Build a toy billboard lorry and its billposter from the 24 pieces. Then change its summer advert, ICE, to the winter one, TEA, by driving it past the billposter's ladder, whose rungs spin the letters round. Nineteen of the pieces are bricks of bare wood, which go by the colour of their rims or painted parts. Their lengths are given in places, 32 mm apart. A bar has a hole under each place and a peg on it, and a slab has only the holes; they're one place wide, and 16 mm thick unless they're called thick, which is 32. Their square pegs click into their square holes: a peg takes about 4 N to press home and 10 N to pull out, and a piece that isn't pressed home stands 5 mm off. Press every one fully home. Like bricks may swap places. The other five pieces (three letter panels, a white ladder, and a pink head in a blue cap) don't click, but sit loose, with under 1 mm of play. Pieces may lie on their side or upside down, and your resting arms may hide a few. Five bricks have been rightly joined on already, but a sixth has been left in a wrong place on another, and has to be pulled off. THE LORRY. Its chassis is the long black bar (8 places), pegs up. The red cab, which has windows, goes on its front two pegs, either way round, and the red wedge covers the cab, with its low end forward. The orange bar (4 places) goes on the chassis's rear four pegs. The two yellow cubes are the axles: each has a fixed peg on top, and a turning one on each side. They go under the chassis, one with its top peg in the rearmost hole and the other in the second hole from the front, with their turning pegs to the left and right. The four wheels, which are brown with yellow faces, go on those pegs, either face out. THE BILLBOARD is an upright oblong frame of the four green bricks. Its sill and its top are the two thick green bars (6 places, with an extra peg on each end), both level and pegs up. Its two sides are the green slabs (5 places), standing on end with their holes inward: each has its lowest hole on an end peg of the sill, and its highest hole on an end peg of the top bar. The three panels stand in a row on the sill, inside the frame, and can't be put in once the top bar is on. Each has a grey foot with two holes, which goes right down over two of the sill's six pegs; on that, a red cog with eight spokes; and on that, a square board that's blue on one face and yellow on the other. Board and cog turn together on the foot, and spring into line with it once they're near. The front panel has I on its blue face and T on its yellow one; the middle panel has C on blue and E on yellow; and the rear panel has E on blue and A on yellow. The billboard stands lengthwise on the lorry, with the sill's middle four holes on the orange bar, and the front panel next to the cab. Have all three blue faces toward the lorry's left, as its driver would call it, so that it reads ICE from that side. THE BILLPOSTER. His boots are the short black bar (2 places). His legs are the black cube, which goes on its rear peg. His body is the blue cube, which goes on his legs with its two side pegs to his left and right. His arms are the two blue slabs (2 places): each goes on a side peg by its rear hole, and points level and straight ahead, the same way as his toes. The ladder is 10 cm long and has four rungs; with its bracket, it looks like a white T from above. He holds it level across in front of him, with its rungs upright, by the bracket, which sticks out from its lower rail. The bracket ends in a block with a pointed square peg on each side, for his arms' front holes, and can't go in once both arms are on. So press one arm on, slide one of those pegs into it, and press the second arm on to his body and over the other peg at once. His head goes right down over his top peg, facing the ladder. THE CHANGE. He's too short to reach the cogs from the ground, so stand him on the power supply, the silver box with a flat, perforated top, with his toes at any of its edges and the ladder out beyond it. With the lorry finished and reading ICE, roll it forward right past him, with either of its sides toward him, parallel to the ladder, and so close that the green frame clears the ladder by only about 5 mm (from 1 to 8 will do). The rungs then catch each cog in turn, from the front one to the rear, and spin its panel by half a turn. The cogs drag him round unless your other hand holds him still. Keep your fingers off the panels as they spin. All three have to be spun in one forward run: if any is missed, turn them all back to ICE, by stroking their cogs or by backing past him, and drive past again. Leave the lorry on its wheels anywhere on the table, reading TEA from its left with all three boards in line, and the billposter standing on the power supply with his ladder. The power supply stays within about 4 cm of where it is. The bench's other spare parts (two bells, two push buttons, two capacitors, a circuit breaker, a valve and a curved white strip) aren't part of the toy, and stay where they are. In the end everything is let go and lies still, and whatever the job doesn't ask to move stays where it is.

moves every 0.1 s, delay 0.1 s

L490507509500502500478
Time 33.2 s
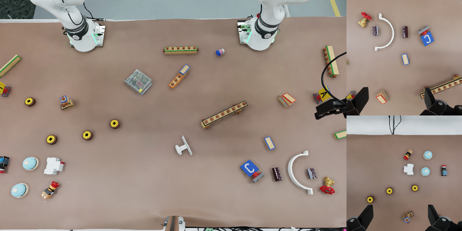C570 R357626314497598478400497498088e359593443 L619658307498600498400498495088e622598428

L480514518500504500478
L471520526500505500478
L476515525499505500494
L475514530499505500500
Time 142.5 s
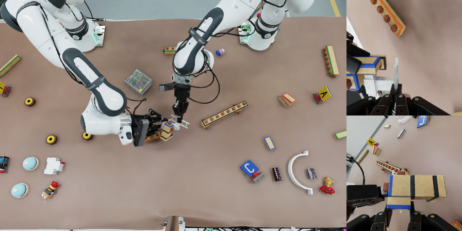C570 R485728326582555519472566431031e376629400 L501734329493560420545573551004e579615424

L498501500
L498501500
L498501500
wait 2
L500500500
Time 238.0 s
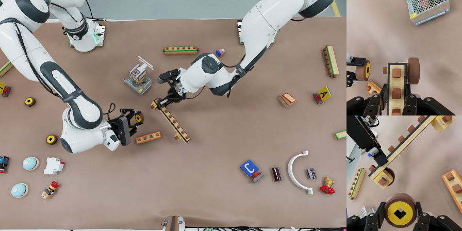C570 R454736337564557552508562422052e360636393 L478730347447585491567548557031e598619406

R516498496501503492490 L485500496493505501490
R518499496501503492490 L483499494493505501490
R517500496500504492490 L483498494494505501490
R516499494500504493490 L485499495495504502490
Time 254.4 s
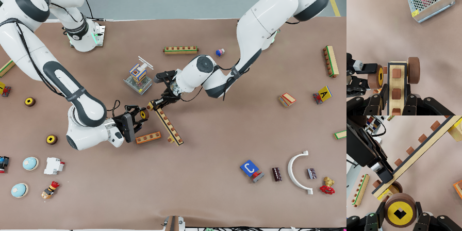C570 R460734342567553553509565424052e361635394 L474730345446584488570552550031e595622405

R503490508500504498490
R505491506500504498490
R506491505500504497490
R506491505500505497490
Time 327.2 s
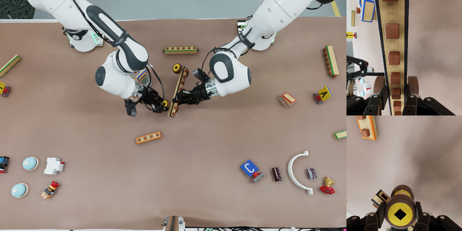C570 R485730349561579501469523592052e382610418 L496730353420560496560580501031e607611411

R504506502501498497490 L494493499500500502490
R505507504501498495490 L492491499
R505508505500499498490 L489489500500500503490
R504509506500501500490 L487486499500500504490
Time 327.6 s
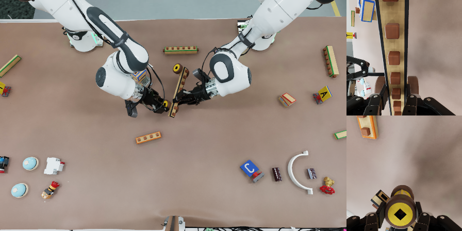C570 R485731349562578501468524591052e382611418 L496730353420561496561580500031e607611411

R504509506500501504490 L485484499500501504490
R503510507500501506490 L483482499500501505490
R503510507502500505490 L481480499499501505490
R503511508503499503490 L478477499499501506490
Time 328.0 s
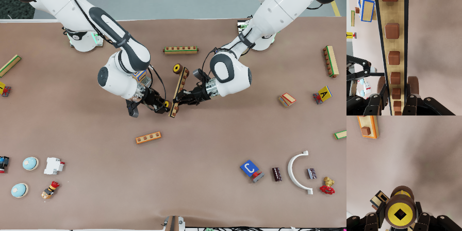C570 R486731349560580500468525591052e383611417 L496730353421561496561579501031e607611411

R502509509504498498490 L477476500499501506490
R502509509505497495490 L476476500499501506490
R502509510504498494490 L476476500499501506490
R503509510503499494490 L477476500499501506490
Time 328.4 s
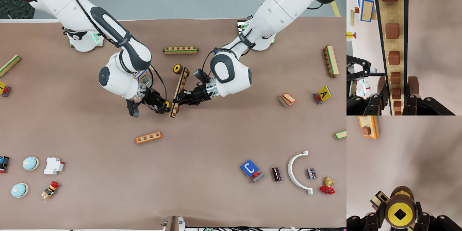C570 R486731348560580500467525591052e384612418 L497730353421561496561580500031e607611411

R502509510502500499490 L477476500499501506490
R501510510501501503490 L477476500499501506490
R501510510501501505490 L477477500499501506490
R501511510501500507490 L478478500500501506490
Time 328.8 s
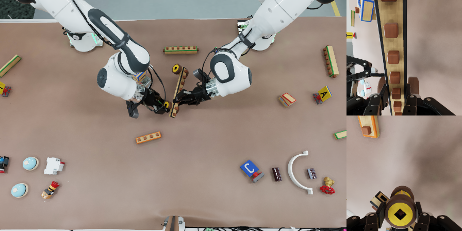C570 R486731348562579500468525591052e383612417 L496730352420560496560580500031e607611411

R500507509502499504490 L485486501500500504490
R499504506503499500490 L492494502501500502490
R498501505504499496490 L497500502501500500490
R497498503503499494490 L502505503501499499490
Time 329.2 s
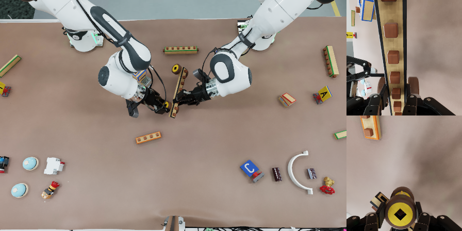C570 R486731348560580499468525591052e384611418 L496730352420560496560580500031e607611411

R496496502503499493490 L505509503
R496496502501500495490 L508512503501499497490
R495496503500502498490 L510516504501499497490
R495496502500502500490 L511516504502499497490
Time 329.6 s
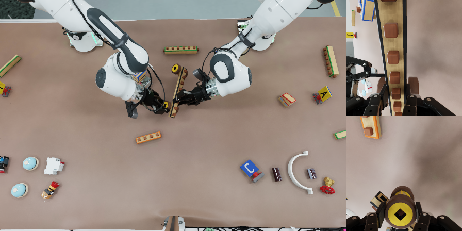C570 R486730348562578500468525591052e382611417 L496729352420560496560580499031e607611411

R495496502500501502490 L511516504502499497490
R496497503 L509514504502499497490
R496499504 L507512504
R497500504 L505509504501499498490
R497501505 L503507503
R498501505 L502506503501499499490
R498501505 L502506503
R498501505 L502506503
R498501505 L501506503
R498501505 L501506503
R497501506 L501506503
R497501505 L501506503
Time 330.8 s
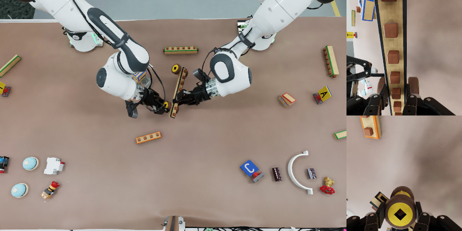C570 R486731348562579500468525592052e383611417 L496729352420560496560580500031e607611411

R497500504 L501505502
R497499503 L501504500
R497498501 L501503499
R498498500 L502503498
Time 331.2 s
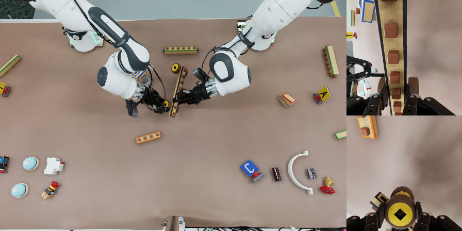C570 R486731349561579500468525592052e383611418 L496730353420560496560580500031e607611411

R498499500 L502503498
L502504497
L503504497
L503504497
L503504497
L503504497
L503504497
L502504497
L502503497
L503503497
L503503498
L503503498
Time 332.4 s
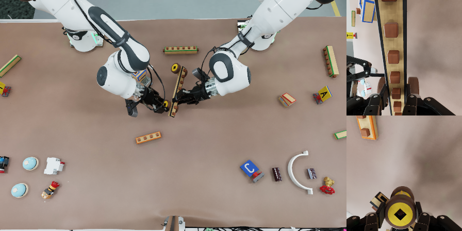C570 R485731349561579500468525592052e383611418 L495730353420560496560580500031e607611411

L503503498
R500499500501500500516 L503503498
R500498500501500500516 L503503498
R500499500501499500516 L503503499
R500499500501499500513 L503502499
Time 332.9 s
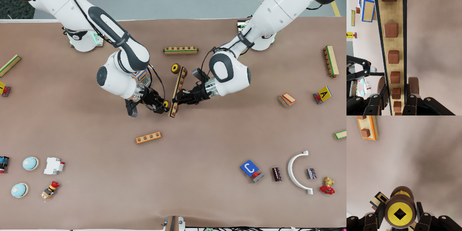C570 R485731348561579499469525592067e383611418 L497731352422562494562579501031e607611411

R493490502 L496497504
R486481502 L493493505501502502490
R474475502501500501500 L489485505495507500490
R463472502501500503500 L486480505490511497490
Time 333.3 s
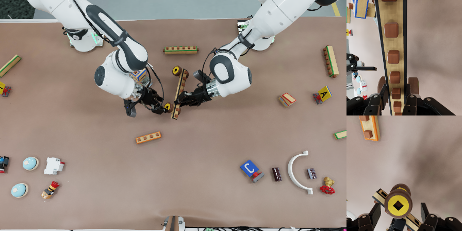C570 R482727348561579500468524592068e381608420 L497732352422562495562578500031e607612410

R468478504500500503500 L488480504490511496490
R464484505500500505500 L491480504490510495490
R461489505500500507500 L494481503489510493490
R456492505501499508500 L496481503489510492490
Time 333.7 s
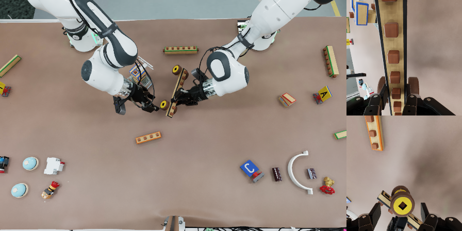C570 R471721348557582500467523592068e377603427 L493728353423563497563576485031e605611412

R467494503501499506500 L498484502492507493490
R465493502501499506500 L498485501492506493490
R464492502500500507500 L498486501491507493490
R459491502500500508500 L497486501490509492490
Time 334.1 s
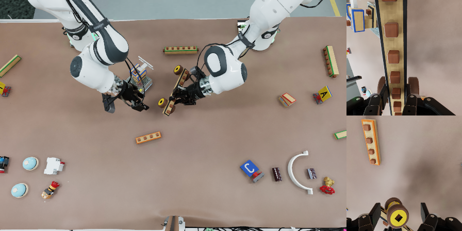C570 R461720348552586500466520592068e375600432 L492725353425566498564572473031e604609414

R469492502500500506500 L498488501492507493490
R467490502500499506500 L497488500492507493490
R464490502500499506500 L497489500491507493490
R459490501500499507500 L496489500490509492490
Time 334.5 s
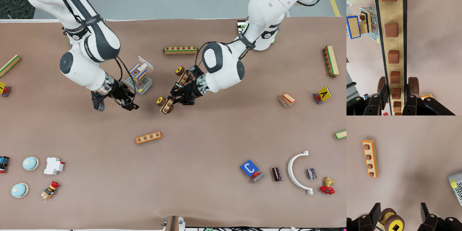C570 R449718349545589500465518592068e372597437 L490724353429570498565565461031e602608416

R469492501500499505500 L498490500493506494490
R468491501500499506500 L497491500493507494490
R466490501499499507500 L497492501492508493490
R460489500499499508500 L496493501491510492490
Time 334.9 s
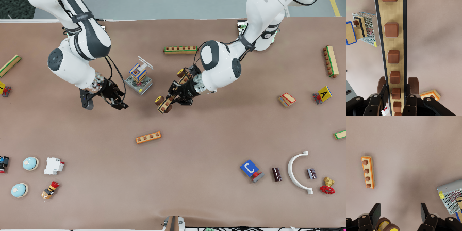C570 R437716349539592501463515592068e370595442 L488723353432573499564558449031e600608418

R470490499499500505500 L497492501493507494490
R468490500500500505500 L497492501493507494490
R466490500500499506500 L497492501493508494490
R460489499500499508500 L497493501492510493490
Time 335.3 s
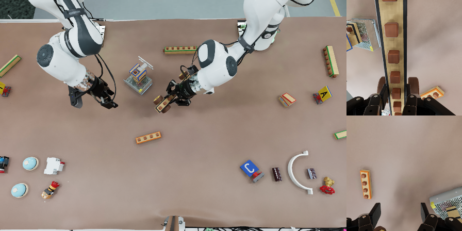C570 R424714349531595501463512592068e367593446 L486723353436577499560549437031e598608418

R471490498499499506500 L497492501494508494490
R485492498499499503500 L495493502493511493490
R497495499 L494493502491514492490
R503498499 L492494502489517490490
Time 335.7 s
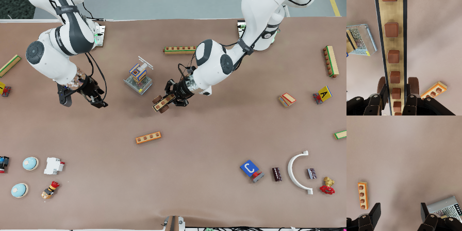C570 R416711349526596501462510592068e366592449 L485723353440580499555539426031e596608419

R504499498 L491494502489519490490
R505498497 L490498502489519490490
R505498497 L489502501489520490490
R505498497 L489510500489521490490
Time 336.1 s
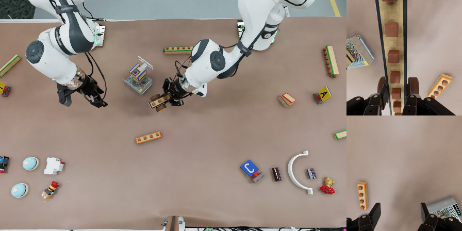C570 R416712349526597501462510592068e366592450 L482722354446584499543527414031e593609420

R505498497 L488518499489522489490
R504498497 L487527497490523490490
R503498497 L486533496490524490490
R502499497 L486537495490524490490
